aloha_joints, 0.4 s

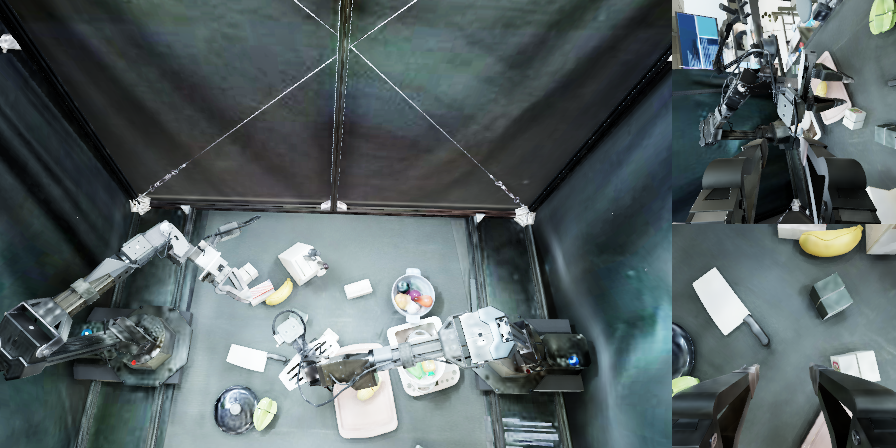R joints 10 30 -11 -25 58 72, -31 75 91, 31 31 -90, 65 -76 -4, 45. L joints 55 -26 42 111 -80 -168, 56 186 294, -47 -80 -37, 19 32 -93, 31. Camera -226 18 1241, 44 -2 -90, 2 -100 3
[0.961, -0.460, 0.737, 1.939, -1.397, -2.927, 0.48, 0.180, 0.529, -0.198, -0.429, 1.006, 1.263, 0.69]

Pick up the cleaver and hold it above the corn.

[0.961, -0.460, 0.737, 1.939, -1.397, -2.927, 0.47, 0.102, 0.572, 0.035, -0.858, 0.301, 1.095, 0.68]
